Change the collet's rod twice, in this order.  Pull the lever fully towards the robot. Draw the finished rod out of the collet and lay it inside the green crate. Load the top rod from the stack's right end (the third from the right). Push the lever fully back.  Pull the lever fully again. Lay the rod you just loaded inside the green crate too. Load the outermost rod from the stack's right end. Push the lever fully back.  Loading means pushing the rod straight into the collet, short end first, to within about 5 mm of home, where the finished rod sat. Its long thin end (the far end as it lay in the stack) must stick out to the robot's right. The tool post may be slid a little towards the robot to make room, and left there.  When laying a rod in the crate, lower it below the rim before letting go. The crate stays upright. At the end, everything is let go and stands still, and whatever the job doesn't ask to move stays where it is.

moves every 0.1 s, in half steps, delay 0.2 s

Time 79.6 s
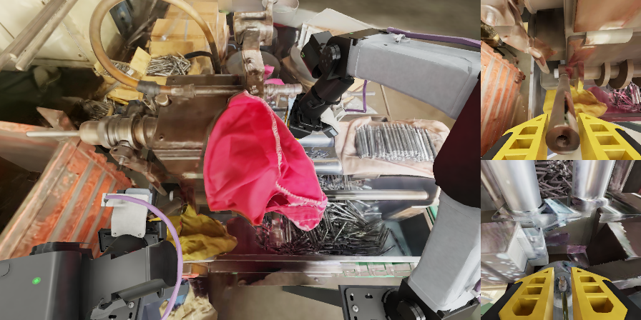C562 R529620337464593494498493400014 L452615279498574567600505497026

R488494501504496502500
R488494503504496502500
R488494503504496502500
R488494503504496504500
R488494503504496504500
R488494503504496504500
R488494503504496504500
R488494503504496504500
R488494503504496504500
R488494503
R490494501
R490496501
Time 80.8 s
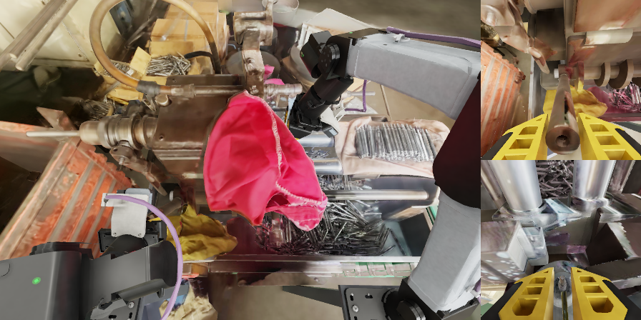C562 R528620337465593495499494400014 L452615279498574567600505497026

R492496501
R492496501
R492496501
R492496501
R492496501
R492496501
R494496501
R494496501
R496498502
R496498500
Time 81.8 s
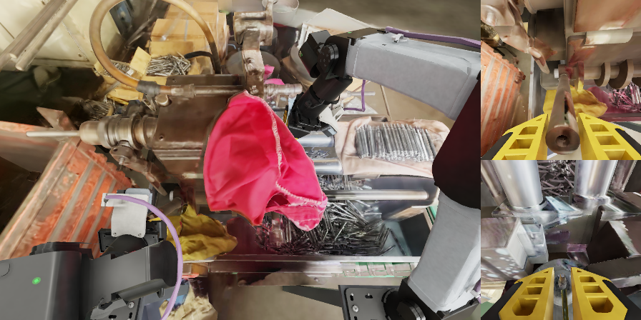C562 R528619337464593495499494400014 L452615279498574567600505497026

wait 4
R500498500500502502487
R500498500500502502487
R504500500
R504500500
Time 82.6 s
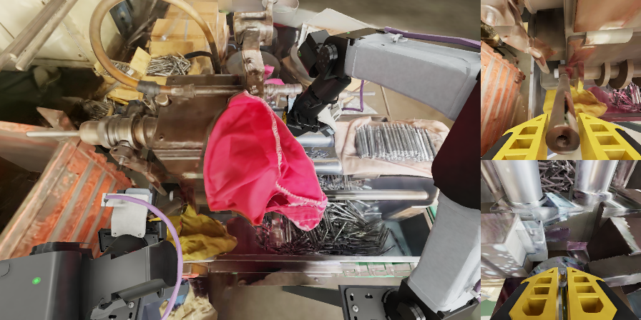C562 R527619337463593495500495400004 L452615279498574567600505497026

R504500500
R504500500
hold
hold
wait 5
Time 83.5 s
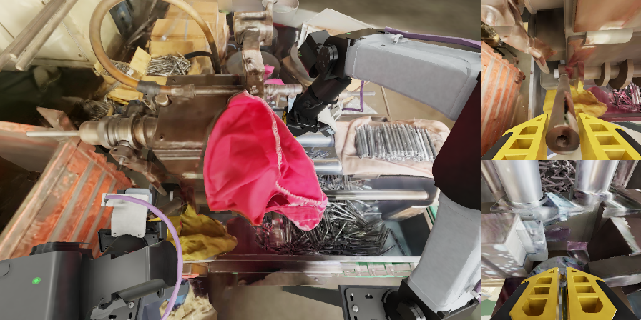C562 R527619337463593495500495400004 L452615279498574567600505497026

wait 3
R509500493497500494507
R516502486495498489500
R530502485493498491500
R544502485491498491500
R556502482489498491500
R568502483487498490500
R576502482489496493500
R582502483489494493500
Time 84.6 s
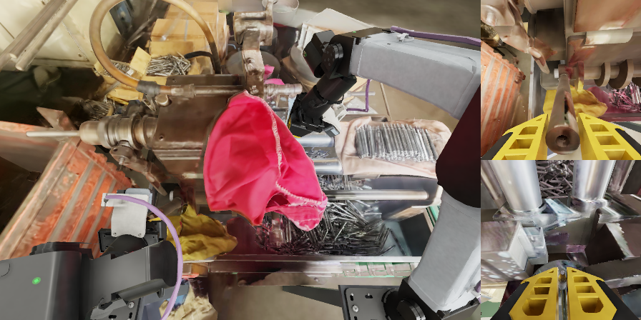C562 R531619337463593494499493400004 L452615279498574567600505497026

R590500484491492495500
R599500483491492495500
R613492478495480493500
R624486472499468494500
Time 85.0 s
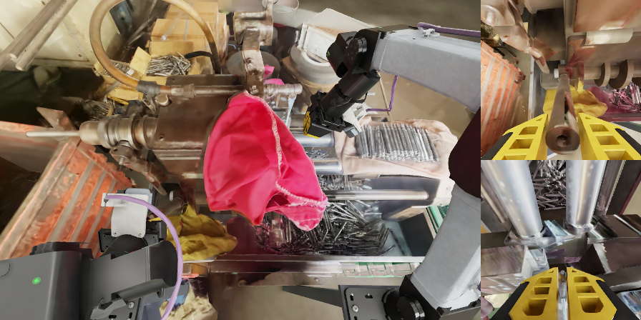C562 R543619336464593490497488401004 L452615279498574567600505497026

R637478465503456492500
R645470462505446491500
R662458456506438487500
R674450453506432481500
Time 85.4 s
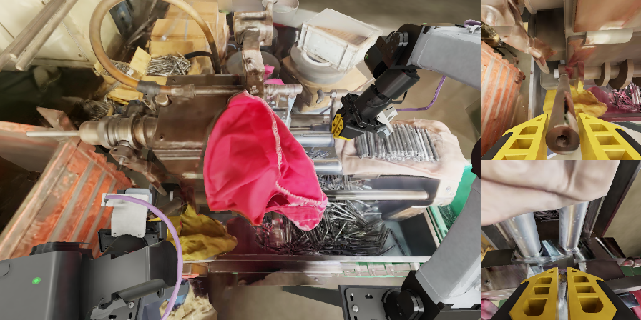C562 R564618332463592485507486401004 L452615279498574567600505497026

R675446449508430479500
R667446442511430477500
R659446441515430475500
R657444443517430472500
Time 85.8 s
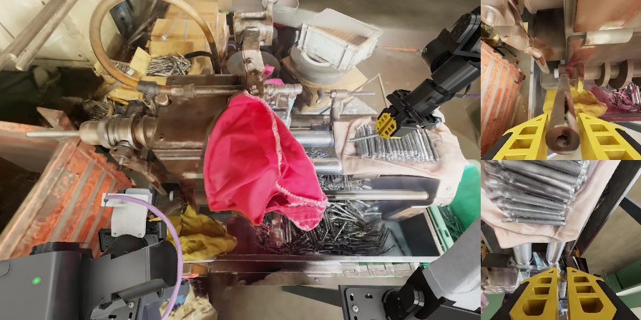C562 R589611328471594484530493405004 L452615279498574567600505497026

R658466451513430471500
R662490458507430471500
R656514457495430471500
R652526457487428472500
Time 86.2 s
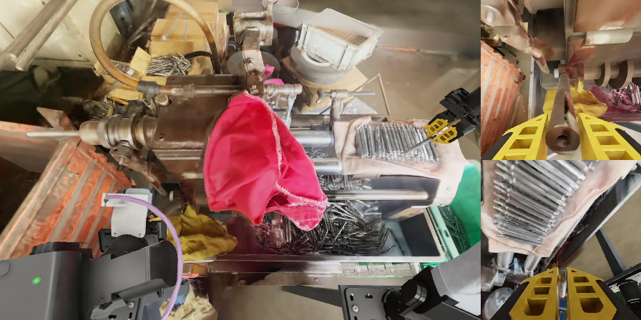C562 R608605321480597489550500413004 L452615279498574567600505497026

R646532454478428477500
R642538449472428481500
R643538443470428485500
R643536442470430485500
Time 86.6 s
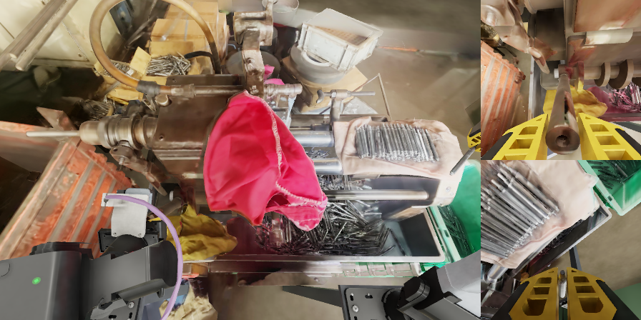C562 R631607314494599486574495432004 L452615279498574567600505497026

R642534439469430490500
R640536437466430494500
R645538442471430489500
R649538444475430485500
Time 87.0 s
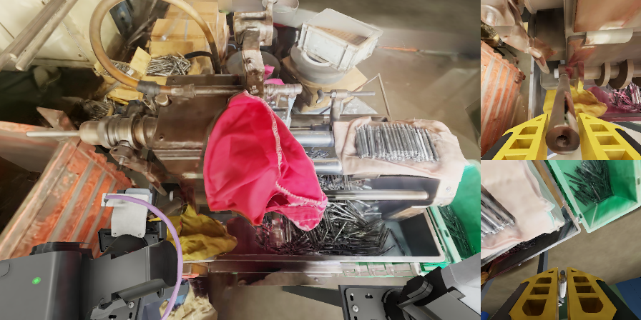C562 R650610307503598480589488455004 L452615279498574567600505497026

R643546445479430486500
R642556451482430484500
R633570459484432484500
R625584462482434484500
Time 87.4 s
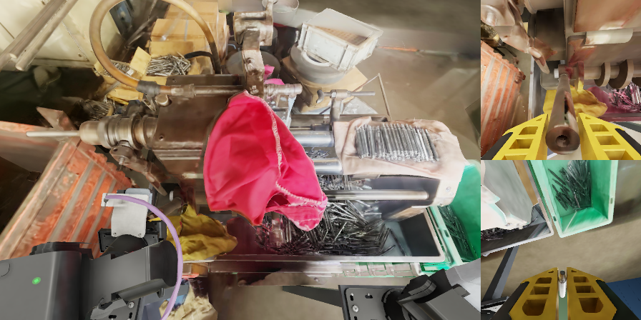C562 R668614298511597478597485482004 L452615279498574567600505497026

R612616468483450488500
R606642472485466490500
R591662478487478490500
R575672480487486490500
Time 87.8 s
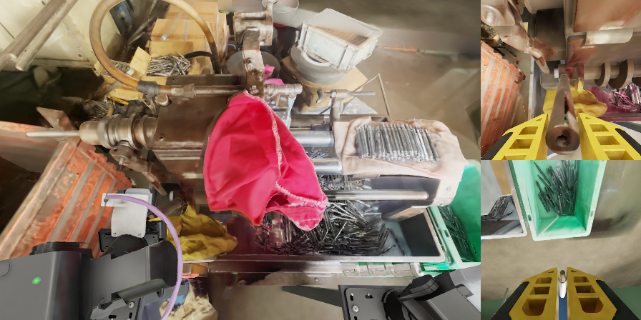C562 R681625293519596481598482505004 L452615279498574567600505497026

R560672483489490489500
R558670486491492487500
R550624487491494487500
R542578487491496487500
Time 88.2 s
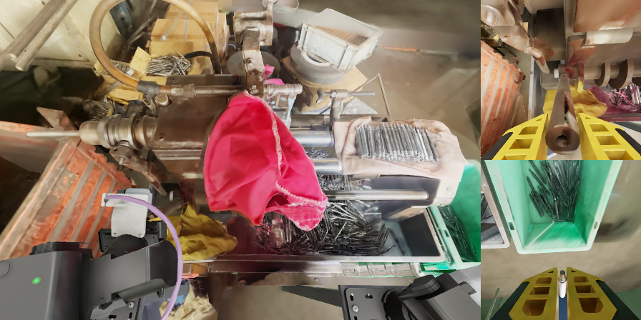C562 R686649291518596481598484510004 L452615279498574567600505497026

R528540497493496489500
R519526506495498489500
R514528504495498493500
R514528498493498493500
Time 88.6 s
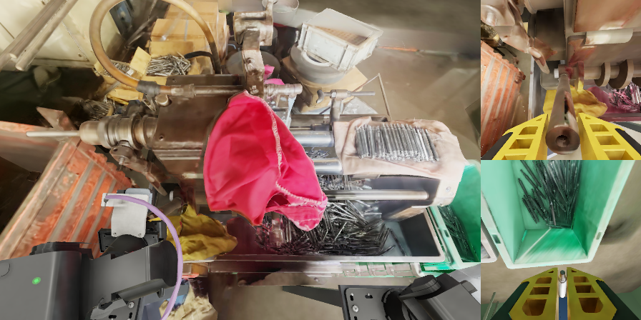C562 R689656291520596482598481510004 L452615279498574567600505497026

R515528496492498495500
R515528496493498493500
R513528495492498495500
R513528493492498495500
R513528493492498495500
R513528493491498495500
R513526493491498495500
R513526493491498495500
R513528493492498495500
R513528493492498495500
R513528493492498495500
R513572493491500495500
R513620493491498495500
R516654498493500493500
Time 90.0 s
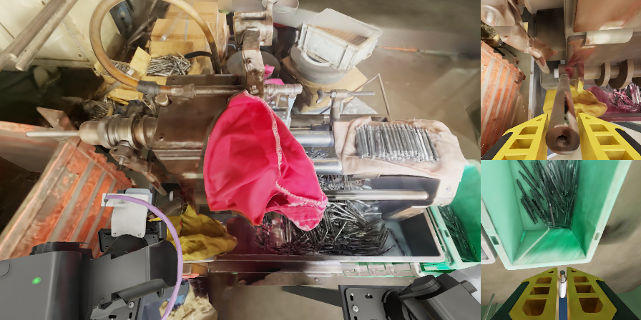C562 R690656291521596482598481510004 L452615279498574567600505497026

R522660500495500491500
R528652505497498488500
R535642510500498484500
R537638510500498484500
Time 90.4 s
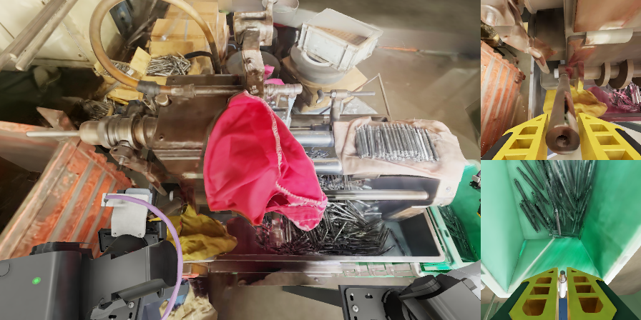C562 R688681290518596480598484510004 L452615279498574567600505497026

R531642508498500486500
R516632498495500491500
R501618490492500497500
R497592488492498497500
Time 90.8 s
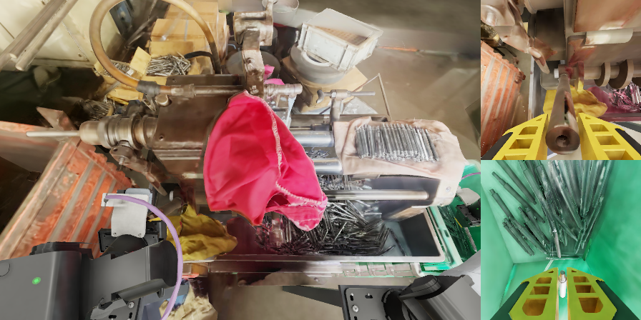C562 R690702292521596482598481510004 L452615279498574567600505497026

R501574488492498497500
R499546488492498497500
R499530488490500497500
R494524485490500499500
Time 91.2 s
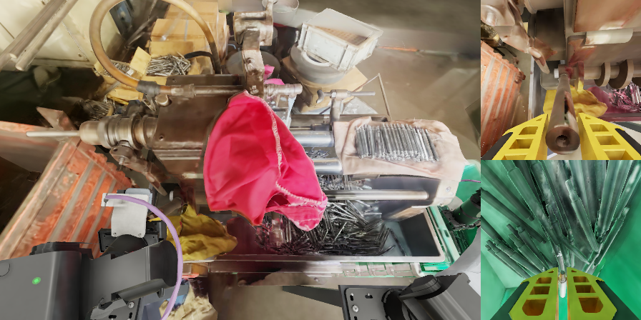C562 R691714292522596483597479509004 L452615279498574567600505497026

R494526485492500497500
R490528481490498499500
R486530480490498499500
R488528481490500499500
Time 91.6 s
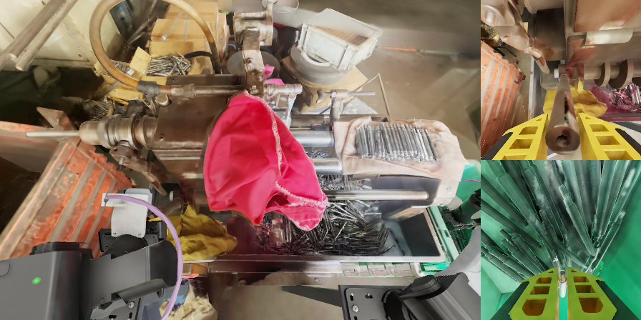C562 R691714292522596483597479509004 L452615279498574567600505497026

R488528481490500499500
R490526483490500499500
R490526483490498499500
R490526483490498499500
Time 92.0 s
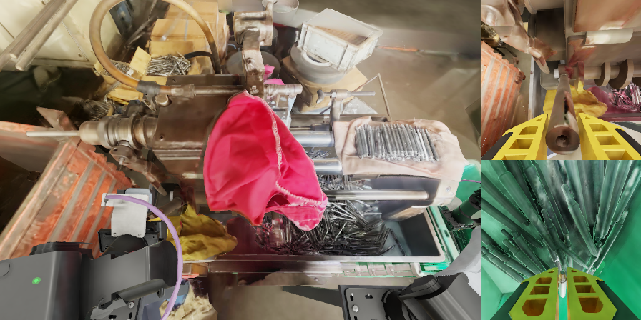C562 R691714292522596483597479509004 L452615279498574567600505497026

R490526483490498499500
R490526483490500499500
R490526483490500499500
R494522485492500497500
R501512488492498495500
R503506490492498495500
R503506490492500495500
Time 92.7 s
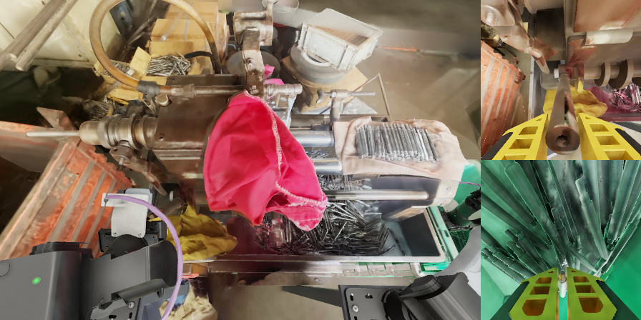C562 R689717291521596482598481510004 L452615279498574567600505497026

R503506490492500495500
R503506490492500495500
R503506490492498495500
R503506490492498495500
R503506490492500495500
R503506490492500495500
R503506490492500495500
R503506490492498495500
R503506490492498495514
R503506490492500495510
R503506490492500495505
R503506490492500495500
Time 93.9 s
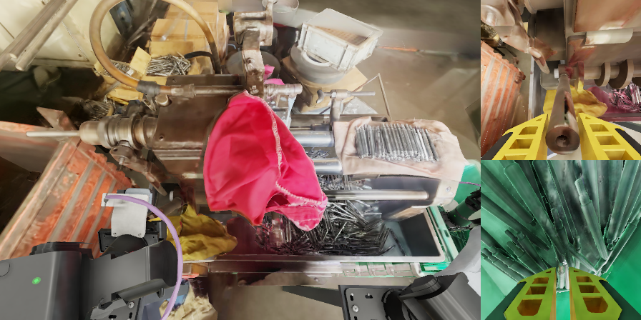C562 R689717291521596482598481510016 L452615279498574567600505497026

R503506490492498495500
R503506490492498495500
R503506492494498495500
R518460502496500496500
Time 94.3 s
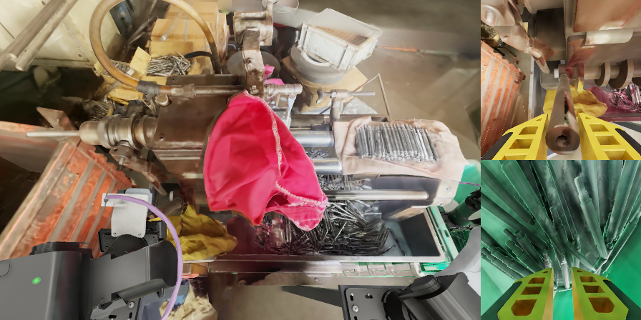C562 R690716291521596481598480510015 L452615279498574567600505497026

R535414510497500494500
R535386510497500494500
R541358515499500492500
R538332516501498490500
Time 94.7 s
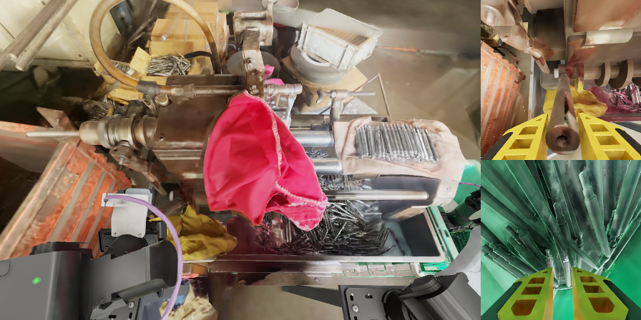C562 R689714290520596480598482510015 L452615279498574567600505497026

R529326513499498490500
R517328506499500494500
R512330503497500494500
R504334500
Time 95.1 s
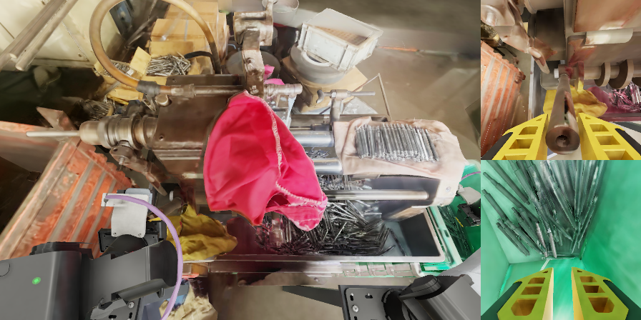C562 R693690293523596481597479510015 L452615279498574567600505497026

R496336498
R500328500496498498500
R502320504496500496500
R487320505
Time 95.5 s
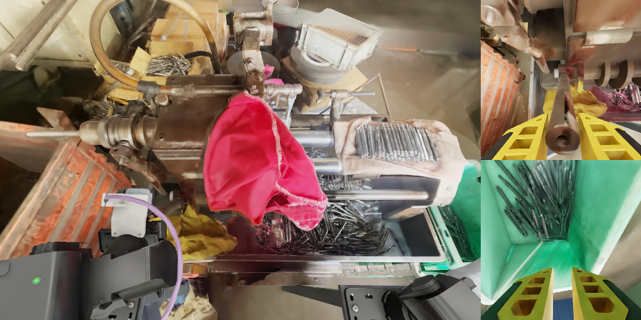C562 R695668294524595482597477510015 L452615279498574567600505497026

R479320510
R458324519502500500500
R445328528508502503500
R426342536511504507500
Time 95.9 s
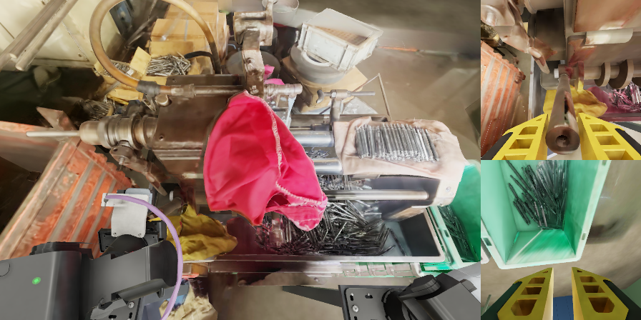C562 R693649295524595482597478511015 L452615279498574567600505497026

R413352543515506512500
R398364549519506514500
R392370552520508516500
R378384551520508518500
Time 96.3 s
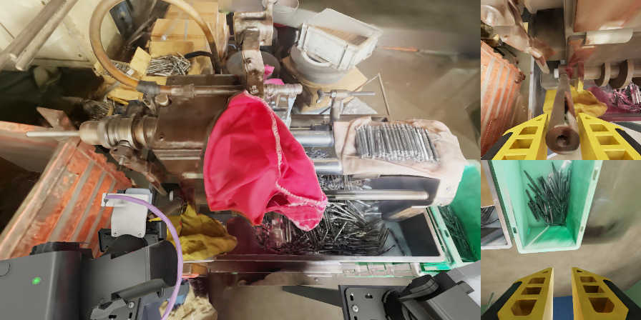C562 R684628301522596485597479510015 L452615279498574567600505497026

R372398548520510522500
R367424554522510517500
R363448557527508513500
R359480555527508511500
